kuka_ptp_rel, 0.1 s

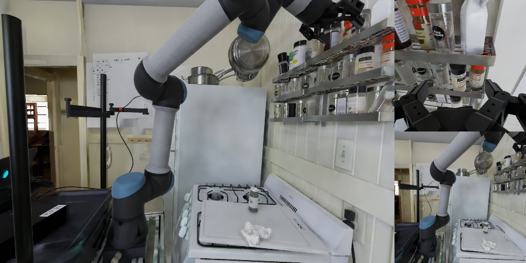R joints -226 -82 56 -121 -48 -24, 645 -236 744, 91 2 -41, 2 -100 0, 85. Camera 123 -646 461, 21 98 -7, 98 -20 4

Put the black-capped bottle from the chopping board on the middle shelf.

PTP_REL {A1 0.01, A2 -0.05, A3 0.12, A4 -0.06, A5 -0.01, A6 0.01}
